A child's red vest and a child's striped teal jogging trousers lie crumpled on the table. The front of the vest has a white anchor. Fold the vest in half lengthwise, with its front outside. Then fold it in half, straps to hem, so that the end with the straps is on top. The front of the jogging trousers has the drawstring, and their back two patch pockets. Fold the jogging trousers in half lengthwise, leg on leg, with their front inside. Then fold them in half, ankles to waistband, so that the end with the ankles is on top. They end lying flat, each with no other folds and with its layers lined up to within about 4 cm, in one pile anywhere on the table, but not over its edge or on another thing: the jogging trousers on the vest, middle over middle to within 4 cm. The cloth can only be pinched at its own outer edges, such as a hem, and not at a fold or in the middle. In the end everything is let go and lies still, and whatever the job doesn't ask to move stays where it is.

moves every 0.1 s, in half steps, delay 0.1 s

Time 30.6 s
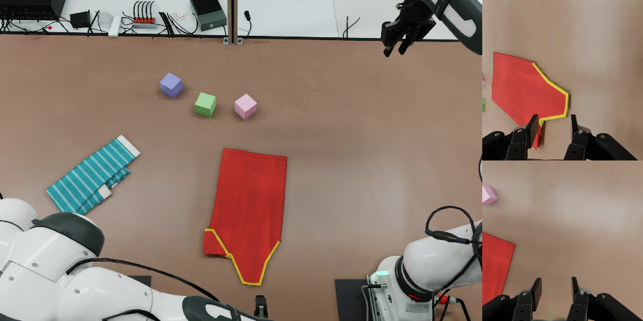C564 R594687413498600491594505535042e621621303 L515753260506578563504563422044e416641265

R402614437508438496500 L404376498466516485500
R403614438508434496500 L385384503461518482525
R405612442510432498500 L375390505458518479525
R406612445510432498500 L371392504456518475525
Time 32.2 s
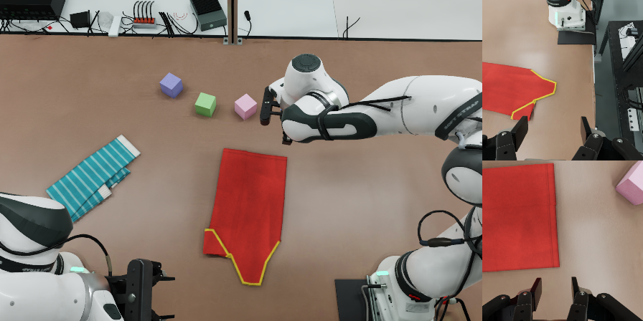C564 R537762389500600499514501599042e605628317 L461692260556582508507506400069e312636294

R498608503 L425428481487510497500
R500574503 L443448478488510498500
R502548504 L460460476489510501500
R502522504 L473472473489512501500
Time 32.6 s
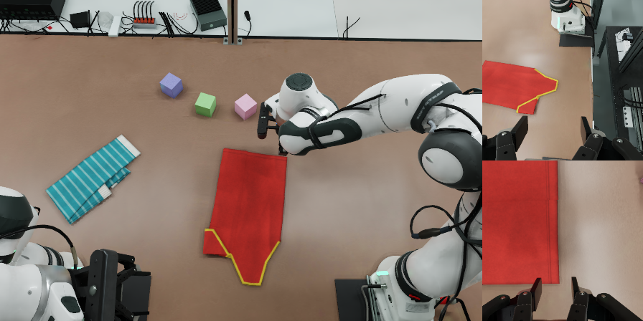C564 R537774389499600498512502599042e602633324 L454686261558581508507504400069e305644297

R502506504 L482478475490512502500
R502500504 L486480473490512502500
R502500504 L486482473490512502500
R502500504 L486480473489512501500
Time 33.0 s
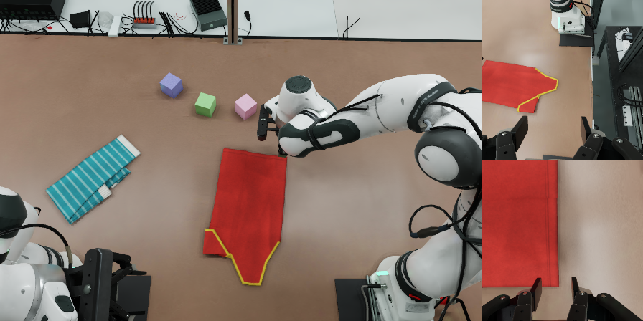C564 R537775389499600498512502599042e601634325 L454686261557581508507505400069e304645298

R502500504 L486480473489510501500
L488482480492508501500
L492488488494506501500
L495494496
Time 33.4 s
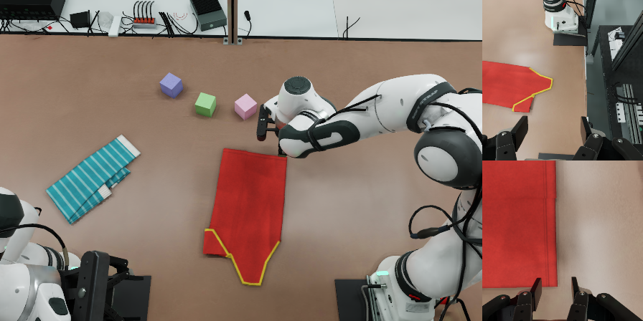C564 R537775390500600500512500599042e601634325 L452683258557582503503501400069e304646299

hold
hold
L502504501
L502504501
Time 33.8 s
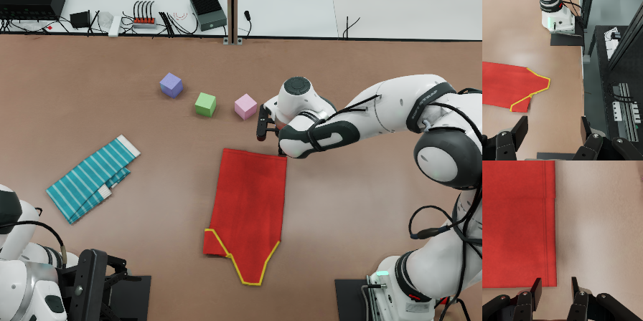C564 R537775390500600500512500599042e601634325 L452683258557582501502500400069e303646300

L501504498
L501504498
L501504498
L501504498
L501504498
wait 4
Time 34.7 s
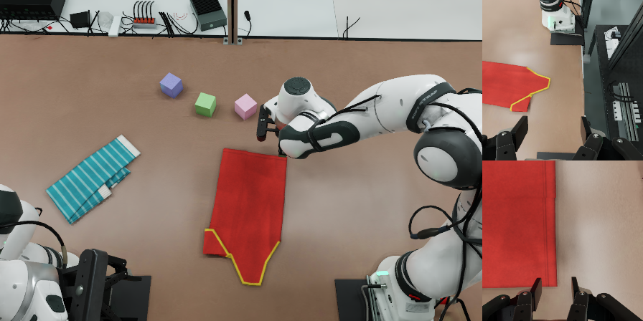C564 R537775390500600500512500599042e601634324 L452683258557582501502500400069e303646300

hold
R497502498
R491504495
R489506494
R486508492
R483512492
R487512494
R490518497
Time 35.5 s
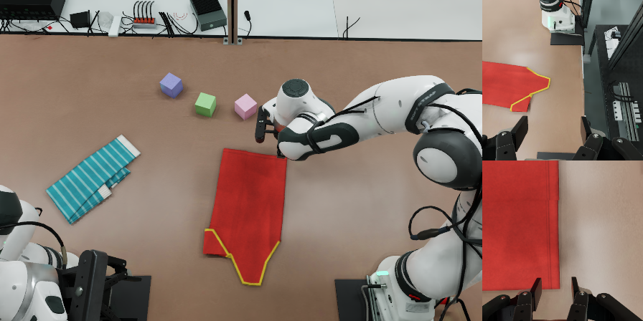C564 R535775388500600500512500599042e600634324 L452683258557582501502500400069e303646300

R493524499
R493528502
R493530502
R495530503
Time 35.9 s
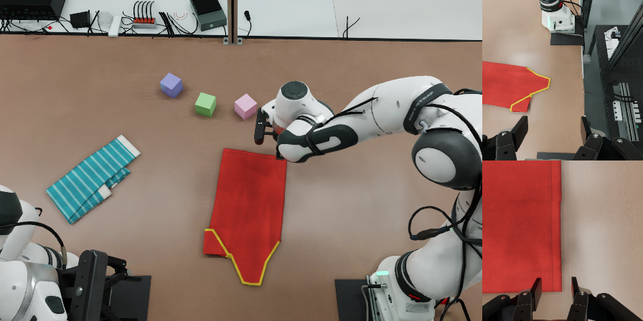C564 R535777388500600500512500599042e600634325 L452683257557582501502500400069e303646300

R495528503
R493528505
R493528505
R493528505
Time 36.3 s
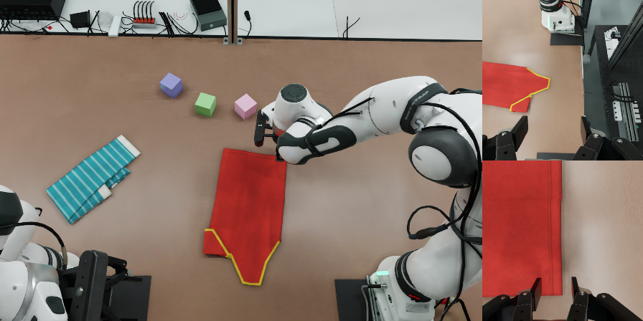C564 R535780388500600500512500599042e599636326 L452683257557582501502500400069e303646300

R493530505
R495530506
R494530508
R492530507
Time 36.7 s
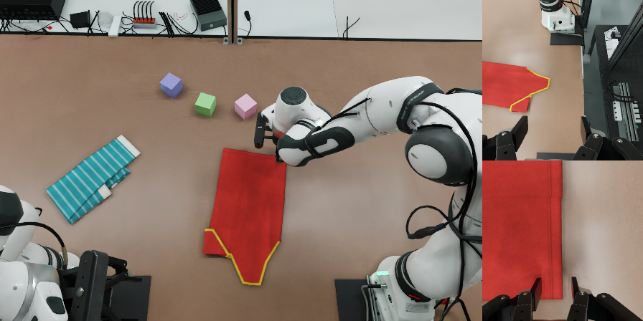C564 R535783387500600500512500599042e598637328 L452683257557582501502500400069e303646300

R492530507
R492528507
R491528508
R493528509
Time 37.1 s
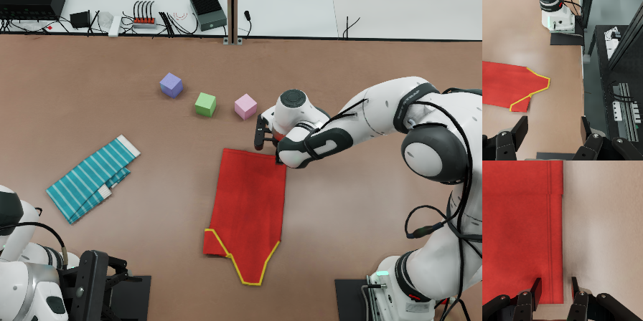C564 R535785387500600500512500599042e597638329 L452683257557582501502500400069e303646300

R491530511
R491532508
R491538508
R500500500
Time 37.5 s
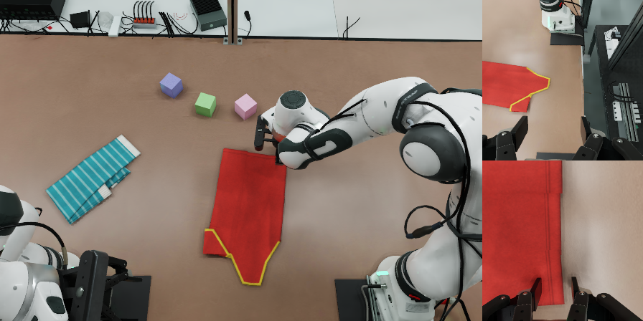C564 R535786387500600501512499599042e597638329 L452683257557582501502500400069e303646300

R500500500500500500500
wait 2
R500504500
R500506500
R500506500500500500460
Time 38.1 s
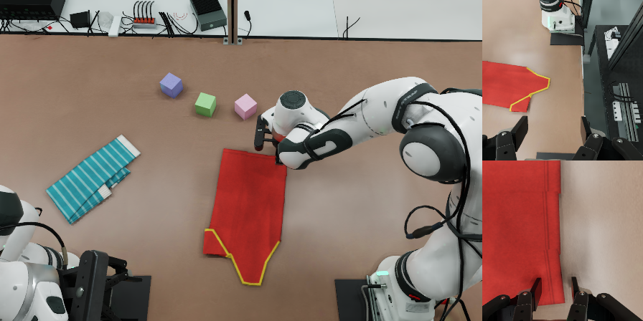C564 R535786388500600501512499599041e597638329 L452683257557582501502500400069e303646300

R500506500500500500460
R500506500500500500460
R504512498498500499475
R501512498498500499489
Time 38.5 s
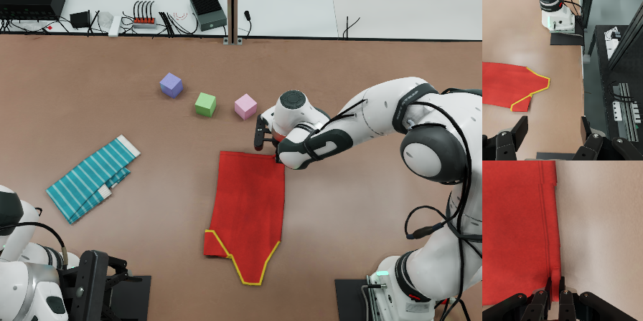C564 R535785387500600501511499599012e597638329 L452683257557582501502500400069e303646300

R500510500500500500489
R500510500500500500489
R500510500
R500510500
R500510500
R500510500
R500510500
R500510500
R500510500
R500510500
R500510500
R500510500
R500510500
R500510500
R500496500 L502498501
R501482498 L502496501
R504444495 L503490500
R506404492 L503486500
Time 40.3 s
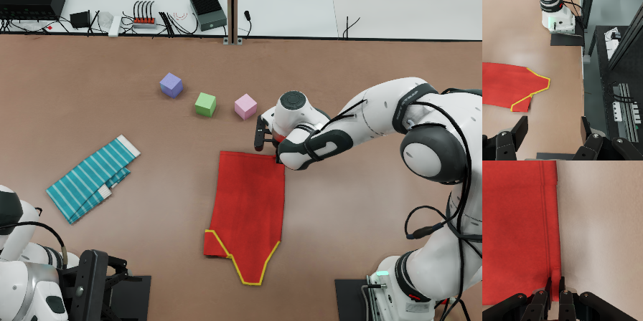C564 R535784388500600502511498599012e598636326 L453682257558582501502500400069e303646300

R510354488 L504482498500500500500
R512312482 L504480498
R516290474 L504478498500500500500
R519286467 L502478497
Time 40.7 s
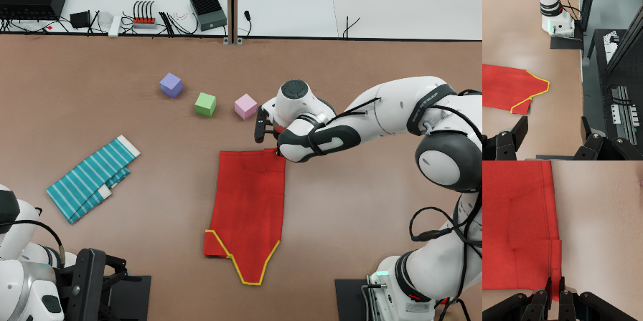C564 R535766389501600503513497599012e602630319 L453679257559581501502499400069e304646299

R522292463493498502490 L502478497
R520300462493498502490 L502480497
R515304466495496503490 L502480497502500501500
R507304469493496505490 L504480495
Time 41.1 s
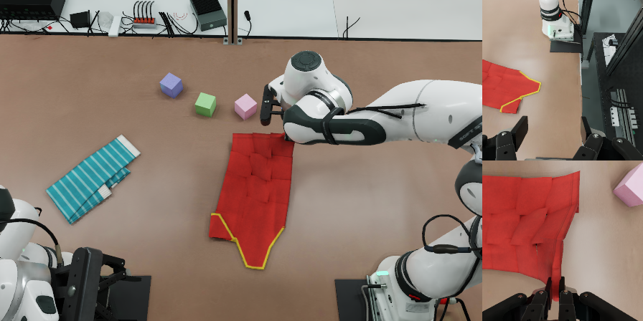C564 R540735386503600503514496599012e611622302 L454675256560580501503499400069e304645299

R501304470493488505490 L502480497
R498302470493478505490 L502478497
R495302471492468507490 L502478497
R494302469492464507490 L502478497500500503500
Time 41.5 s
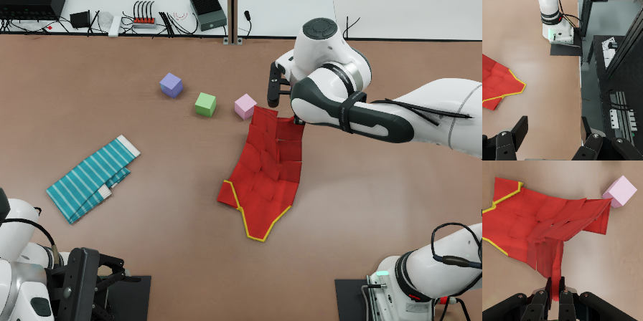C564 R542712385504600504507496600012e615619293 L455672256561579501503500400069e305644298

R495302471492458507490 L502478497
R495302471491454508490 L502480497
R493302471489450507490 L502480497500502503500
R493302471489448507490 L502480497
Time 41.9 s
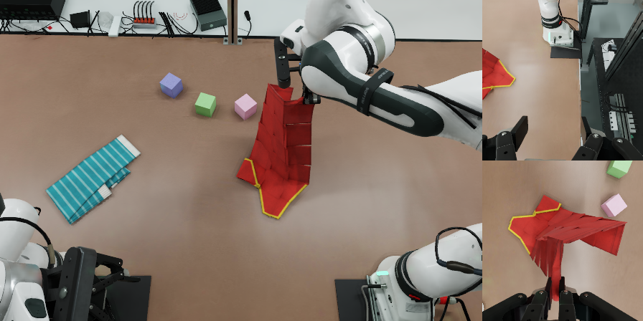C564 R543685384504600504488496599012e617619289 L456668256562579502503500400069e306643298

R491304467489444507490 L502478497
R488304464489440507490 L502478497500502503500
R482310449489438507490 L502478497
R476316440489436507490 L502478497
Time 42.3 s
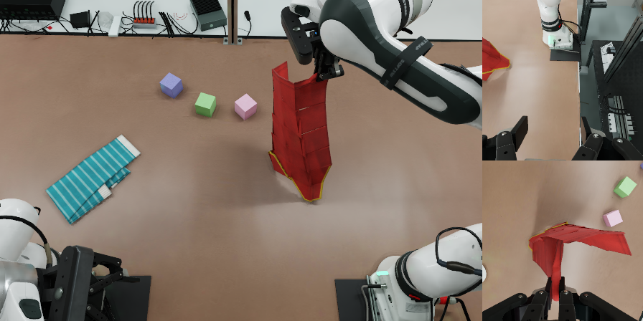C564 R546655379503600504460498592012e616619290 L456664255562578501503499400069e307642297

R469334411491434505490 L502480497503502502500
R463350389491432505490 L502478497
R457380358492430504490 L504478498
R456404337492430504490 L504478498
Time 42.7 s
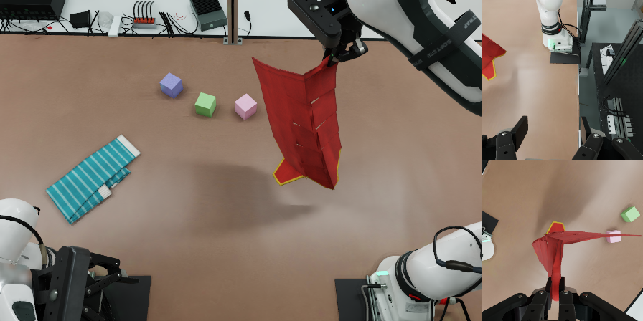C564 R543637367502600503439499579012e615619291 L457660254563578502503500400069e307641296

R457436320492430504490 L504478498500502503500
R464458308492430504490 L504478498
R472474298492432504490 L504478498
R480488294493434502490 L503478500502504501500
